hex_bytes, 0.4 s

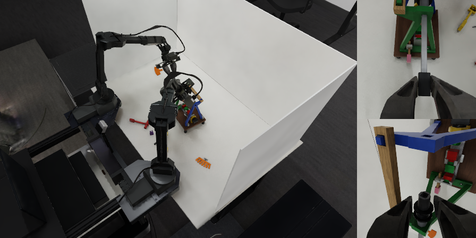R 46 1014 893, 37 83 41, -72 54 -43, 28. L -36 1012 1039, 32 78 -54, -86 0 -51, 15. Camera 1231, 0 81 58, 100 0 0

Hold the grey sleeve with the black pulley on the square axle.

7F5806626800800800945800800800800800800FFF
